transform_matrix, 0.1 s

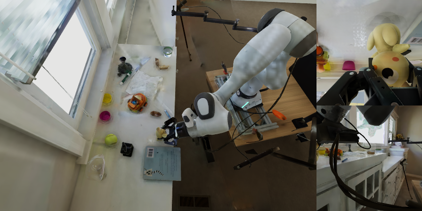R 637 216 77, 77 -19 -60, 22 98 -2, 46. Camera 701 471 914, -9 -44 -89, -98 20 0
matrix: -0.593 0.220 0.775 0.637 0.117 0.975 -0.188 0.216 -0.797 -0.021 -0.604 0.077; gripper: 0.046

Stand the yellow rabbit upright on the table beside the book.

matrix: -0.592 0.188 0.784 0.637 0.109 0.982 -0.152 0.222 -0.798 -0.004 -0.602 0.067; gripper: 0.005
